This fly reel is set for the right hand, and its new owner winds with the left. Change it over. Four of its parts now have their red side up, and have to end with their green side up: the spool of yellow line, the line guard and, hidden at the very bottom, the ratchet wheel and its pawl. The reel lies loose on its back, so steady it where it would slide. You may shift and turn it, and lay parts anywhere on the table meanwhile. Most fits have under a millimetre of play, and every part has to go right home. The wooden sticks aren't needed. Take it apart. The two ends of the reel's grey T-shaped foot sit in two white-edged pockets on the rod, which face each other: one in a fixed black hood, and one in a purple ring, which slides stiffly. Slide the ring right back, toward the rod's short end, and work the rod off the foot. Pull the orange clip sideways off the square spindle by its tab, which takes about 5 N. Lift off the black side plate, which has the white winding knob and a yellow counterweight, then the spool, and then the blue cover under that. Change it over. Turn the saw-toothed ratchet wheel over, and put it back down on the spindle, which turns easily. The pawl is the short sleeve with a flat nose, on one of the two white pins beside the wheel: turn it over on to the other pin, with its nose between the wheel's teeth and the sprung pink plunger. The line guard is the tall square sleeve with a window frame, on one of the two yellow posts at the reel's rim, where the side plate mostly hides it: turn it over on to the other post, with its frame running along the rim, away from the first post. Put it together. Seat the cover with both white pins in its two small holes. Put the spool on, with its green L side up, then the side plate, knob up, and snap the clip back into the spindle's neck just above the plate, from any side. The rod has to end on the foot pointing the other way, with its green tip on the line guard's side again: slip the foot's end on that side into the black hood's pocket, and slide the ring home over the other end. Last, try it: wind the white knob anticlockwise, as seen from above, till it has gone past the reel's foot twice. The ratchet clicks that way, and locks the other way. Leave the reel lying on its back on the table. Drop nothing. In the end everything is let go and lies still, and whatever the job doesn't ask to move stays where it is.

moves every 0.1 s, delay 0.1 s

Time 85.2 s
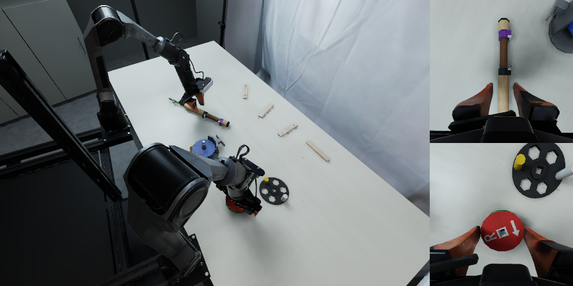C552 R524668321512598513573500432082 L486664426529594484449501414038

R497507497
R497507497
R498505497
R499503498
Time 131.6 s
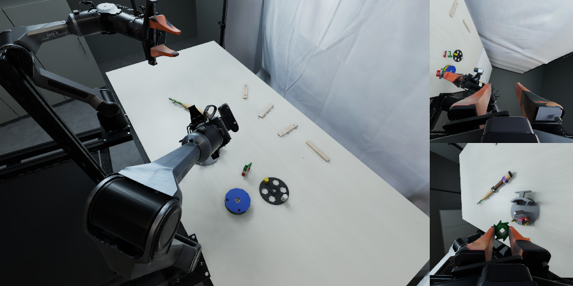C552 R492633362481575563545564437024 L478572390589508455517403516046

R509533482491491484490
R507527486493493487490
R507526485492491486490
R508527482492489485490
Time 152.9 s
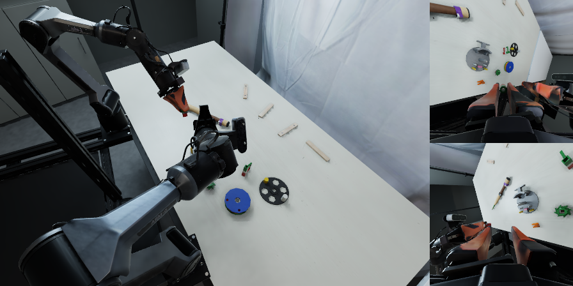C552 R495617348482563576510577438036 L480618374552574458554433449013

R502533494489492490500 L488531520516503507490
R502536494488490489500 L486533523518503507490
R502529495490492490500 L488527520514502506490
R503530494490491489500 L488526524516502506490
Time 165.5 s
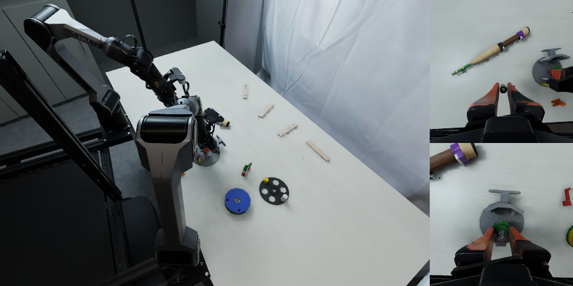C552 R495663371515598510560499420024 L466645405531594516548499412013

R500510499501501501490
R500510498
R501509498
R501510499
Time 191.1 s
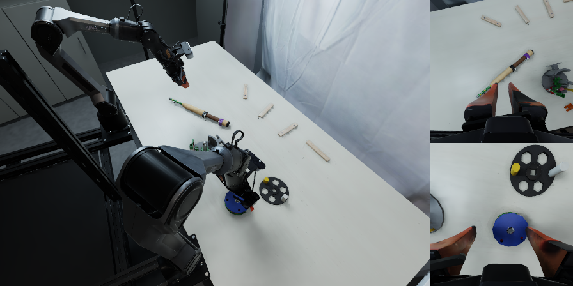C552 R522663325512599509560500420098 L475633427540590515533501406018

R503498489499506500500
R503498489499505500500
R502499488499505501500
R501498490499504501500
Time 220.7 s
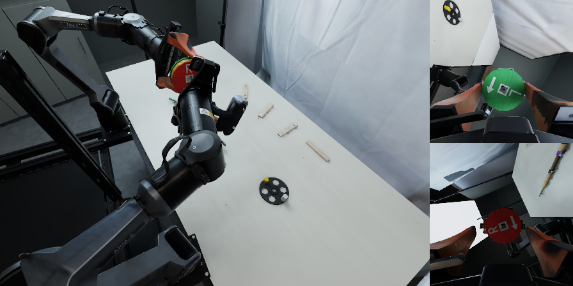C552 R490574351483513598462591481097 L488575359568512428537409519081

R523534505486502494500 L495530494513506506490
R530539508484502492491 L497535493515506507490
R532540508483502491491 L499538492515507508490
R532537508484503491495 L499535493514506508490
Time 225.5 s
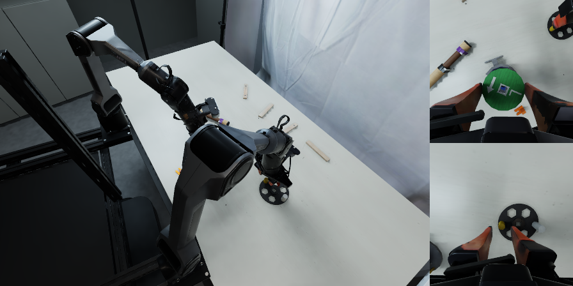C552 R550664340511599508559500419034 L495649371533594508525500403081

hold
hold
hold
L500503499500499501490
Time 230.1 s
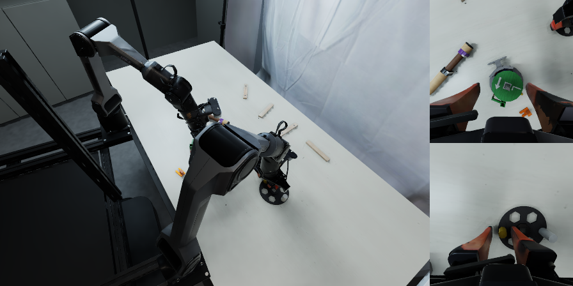C552 R550671340511599508560500420034 L495650375530595509521502402087

R499501498 L493490542499513507494
R499501499 L493493530499510505500
L490495529498511505487
L488496532498512505487
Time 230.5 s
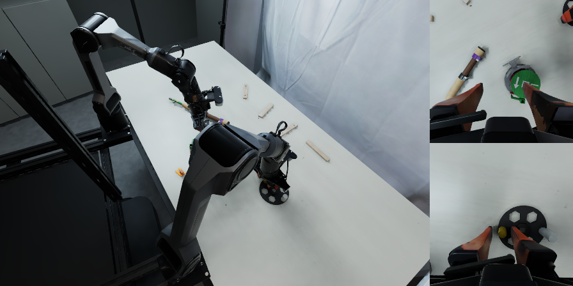C552 R550671340511599508560500420034 L495648387524597505508503400075

L487497538497515505494
L486496540496516503486
L485495539495518501486
L485494534495517499493
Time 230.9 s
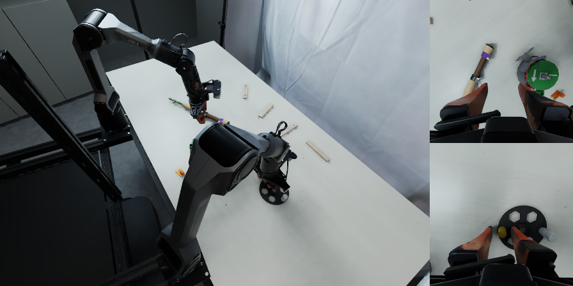C552 R550671340511599508560500420034 L492649400519598498492500400056

L484493534495517497491
L483492534495518495491
L485492529495516494495
L485492529497516491500
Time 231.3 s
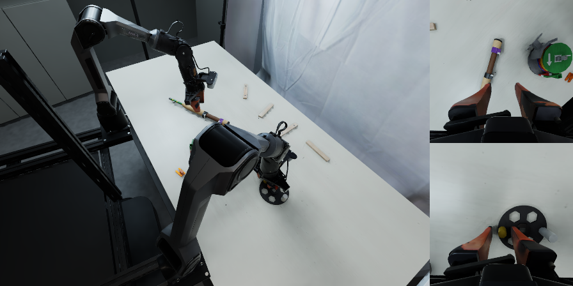C552 R550671340511599508560500420034 L488648413521597490474495404045

L484492530498516489500
L487492523499513490500
L490502522499512489500
L492512521499511488500
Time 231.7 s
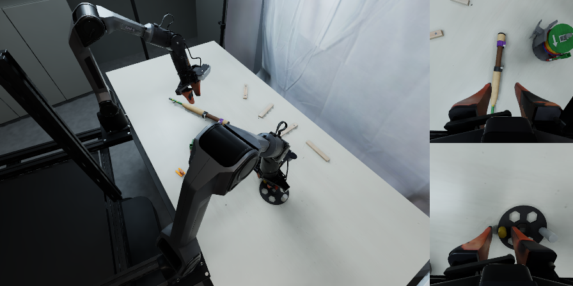C552 R550671340511599508560500420034 L483648423528595483458496409044

L493516521500511489500
L496520513500507493500
L499521505500503496500
L500519500
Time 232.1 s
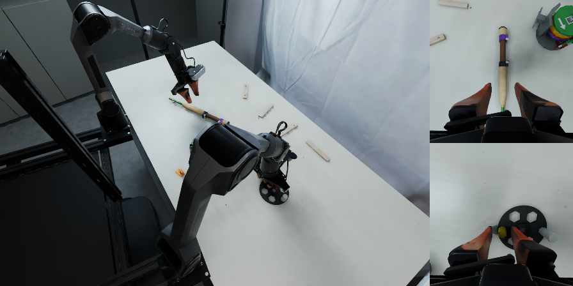C552 R550671340511599508560500420034 L480654429535592480448501414044

L501516498
L501512498
L501510498
L500508498
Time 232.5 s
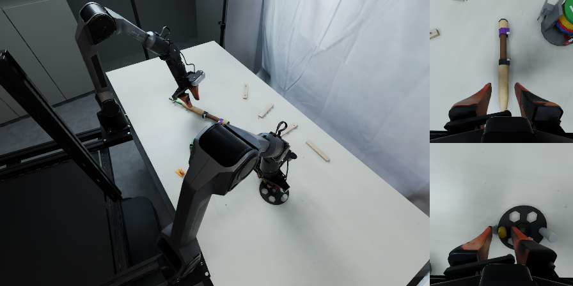C552 R550671340511599508560500420034 L480660430536591480448502414044

L500507498
L500507498
L500507498
L500505498
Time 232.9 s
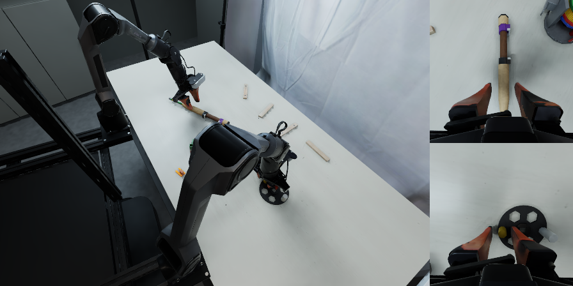C552 R550671340511599508560500420034 L480663430536591480448502414044

L500501497
L500499497
L500499497
L500499497
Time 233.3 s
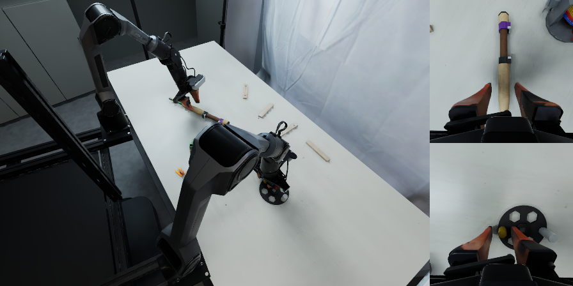C552 R550671340511599508560500420034 L480665430536591481448502414044

L500498498
L499498498
L500499499
L500499499
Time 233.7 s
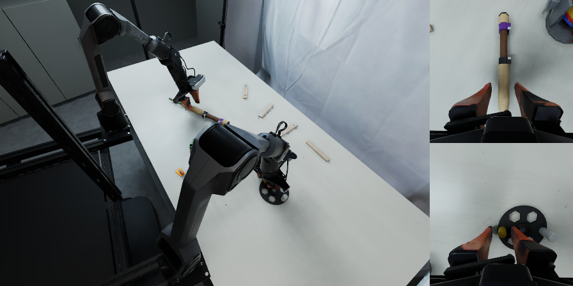C552 R550671340511599508560500420034 L481665429536591480449502414044

hold
R500500500501500499467
R500500500501500499467
R500500500500500499482
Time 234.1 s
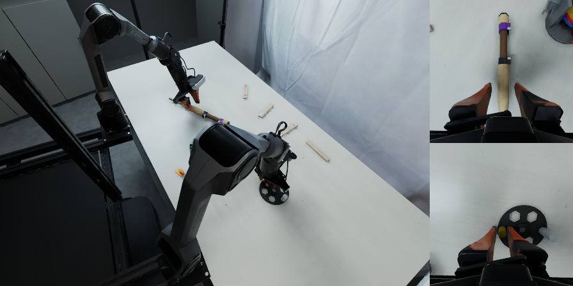C552 R550672340511599508560500420017 L481665429536591480449501414044

R501499500500500499486
R501499500501500500486
R500500500501500500486
R500489500
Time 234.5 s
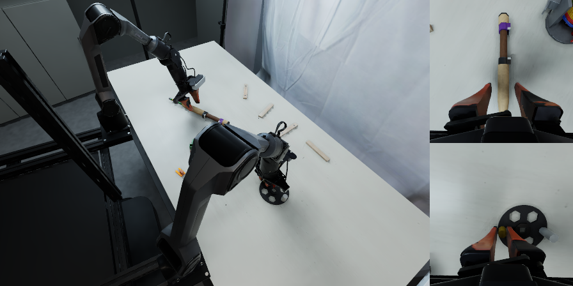C552 R550672340511599507560499420015 L481665429536591480449501414044

R501479500
R500481500
R501486500
R502491501
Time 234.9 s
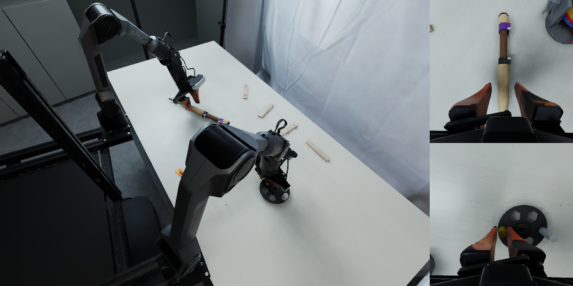C552 R549669340511599507560499420015 L481665429536591480449501414044

R503492502
R503492502
R503492502
R502494501
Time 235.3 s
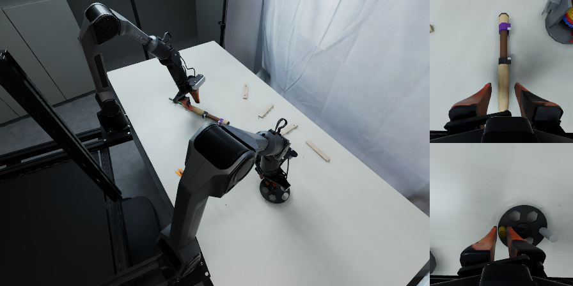C552 R550668340511599508560499420015 L481665429536591480449502414044

R501496500
hold
hold
hold
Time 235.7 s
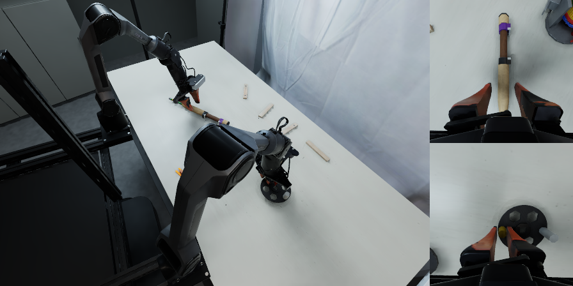C552 R550667340511599508560500420015 L481665429536591480449502414044

hold
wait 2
R490496511500496500490
R481492522500491500490
R473489530500488500490
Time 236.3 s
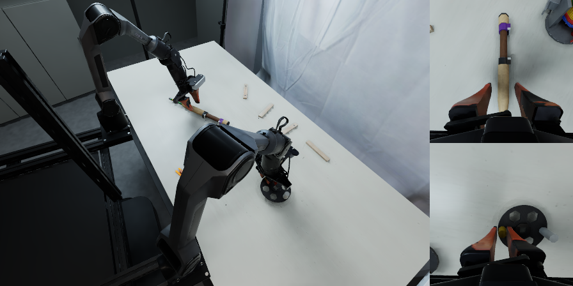C552 R549666341511599508561500421015 L481665429536591480449502414044

R478492523499490500490
R476493522499490500490
R473492523499490500490
R468490527500488500490
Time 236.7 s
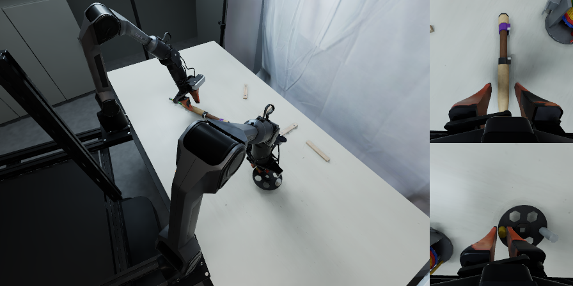C552 R541663349510599509570500429015 L481665429536591480449502414044

R476492520500491500490
R475492518500491500490
R471491518499490500490
R465489522499488500490
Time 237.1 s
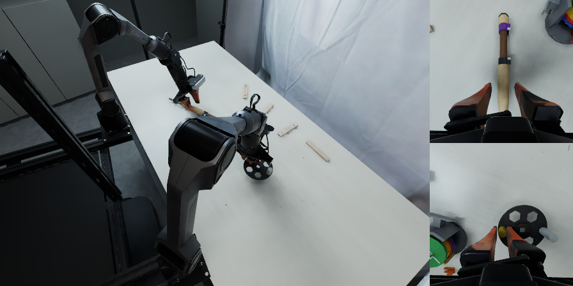C552 R533660356509599511578500437015 L481665429536591480449502414044

R473492516499491500490
R473492514500491500490
R469491514500490500490
R463489518500488500490
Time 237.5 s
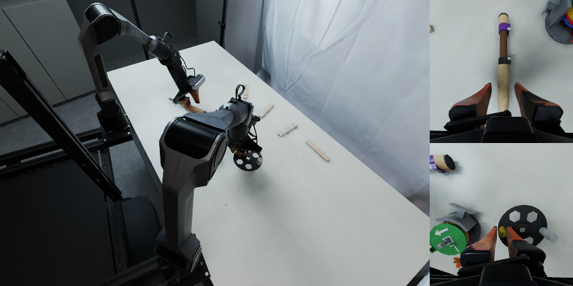C552 R524657362507599511584500446015 L481664429536591480449502414044

R472491514499491500490
R471492512499491500490
R467491510499490500490
R460489512500488500490
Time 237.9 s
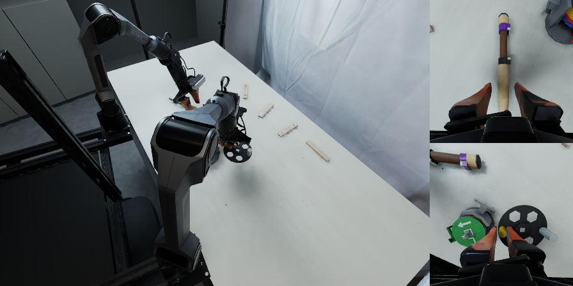C552 R514654367506599512590500456015 L481664429536591480449502414044

R470492509500491500490
R470491507500491499490
R466491506499490499490
R461489507499488500490
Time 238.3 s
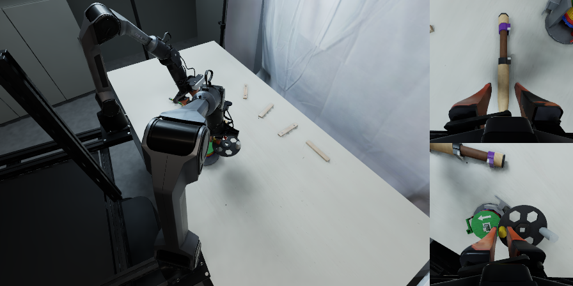C552 R503650370504599513594500467015 L481664429536591480449502414044

R470492505500491499490
R474496503500492499490
R476500502500493499490
R476501502499492499490
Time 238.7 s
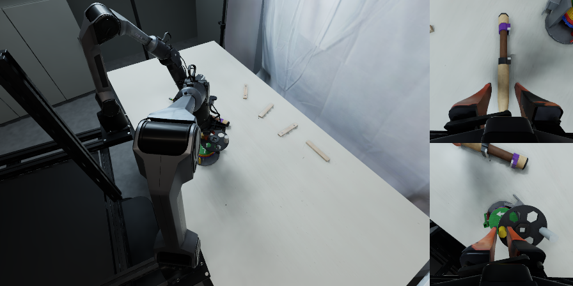C552 R492648371503599513597500478015 L481664429536591480449502414044

R479501502499493499490
R482501502499494499490
R486502501500496499490
R491503500
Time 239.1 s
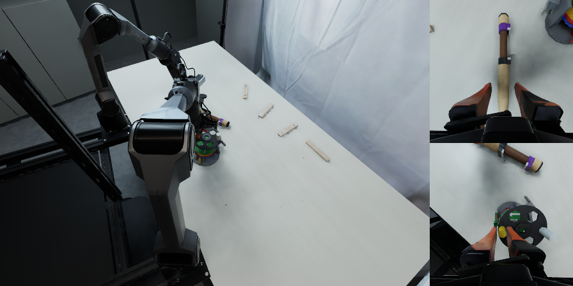C552 R485647372502599514599500485015 L481664429536591480449502414044

R495506500
R498509499
R499512499
R499514499
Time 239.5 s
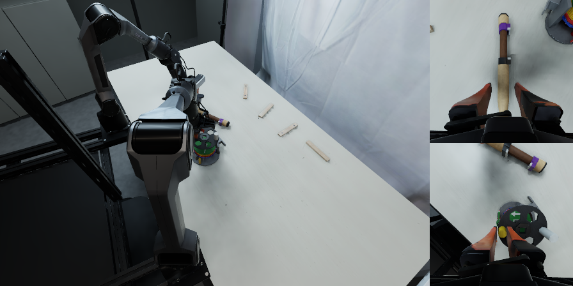C552 R484648372501599514599501486015 L481664429536591480449502414044

R499514499
R499512499
R499511499
R499510499
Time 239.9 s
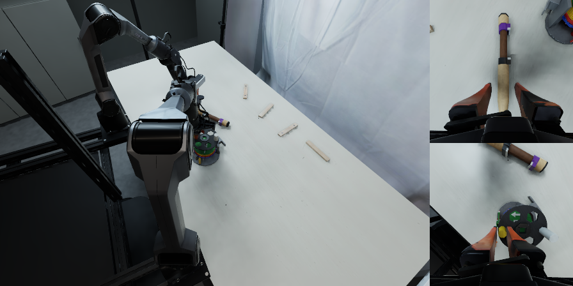C552 R484649372501599514599501486015 L481664429536591480449502414044

R499510499
R499508499
R500505499
hold
